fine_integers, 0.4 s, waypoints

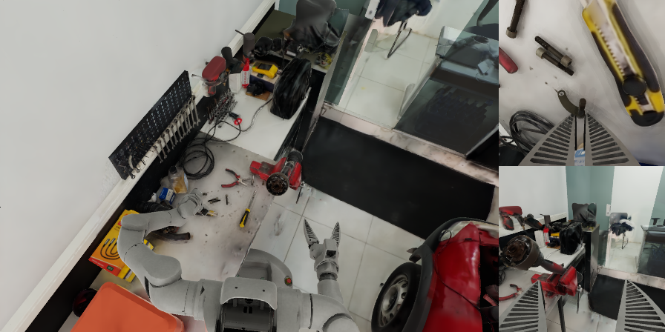R 359 -263 389, 94 -1 -35, 0 -100 1, 119. L 592 332 26, 56 10 -82, -70 58 -41, 12. Camera -91 8 1562, 50 3 -86, 10 -99 2
35944,-26275,38870,25715,73,17836,11916,59230,33205,2637,-11996,22502,-2475,1180

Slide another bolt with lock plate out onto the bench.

35944,-26275,38870,25715,73,17836,11901,58116,32444,5274,-12011,22534,-2535,2458
